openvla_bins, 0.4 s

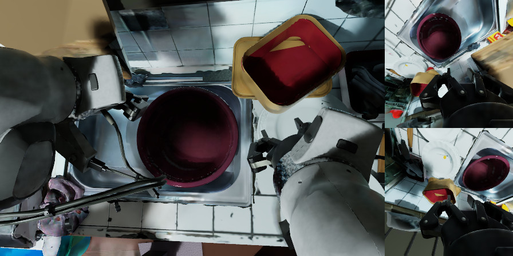R 162 6 478, 11 -32 94, -91 35 23, 57. L -125 -73 545, 28 -12 95, -78 -60 15, 57. Camera 916, -14 -24 -96

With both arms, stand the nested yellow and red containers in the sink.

128 110 151 128 131 117 151 209 96 141 128 130 149 150
